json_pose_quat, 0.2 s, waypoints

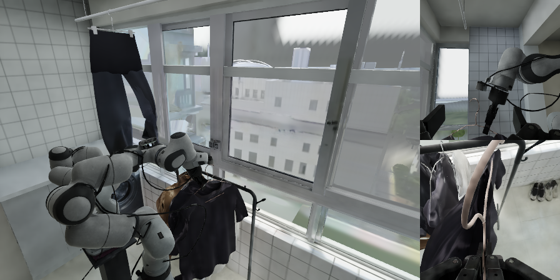R 348 -178 1464, 37 -7 -93, -13 -99 2, 6. L 350 159 1578, -5 -93 36, -100 3 -5, 88. Camera -344 -856 2104, 69 63 -36, 67 -74 0
{"right": {"position": [0.348, -0.178, 1.464], "rotation": [0.023, 0.980, -0.063, 0.189], "gripper": 0.006}, "left": {"position": [0.350, 0.159, 1.578], "rotation": [0.584, 0.378, -0.419, 0.584], "gripper": 0.088}}

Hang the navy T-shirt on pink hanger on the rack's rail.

{"right": {"position": [0.392, -0.193, 1.391], "rotation": [0.006, 0.983, -0.018, 0.183], "gripper": 0.000}, "left": {"position": [0.350, 0.160, 1.580], "rotation": [0.584, 0.376, -0.418, 0.585]}}
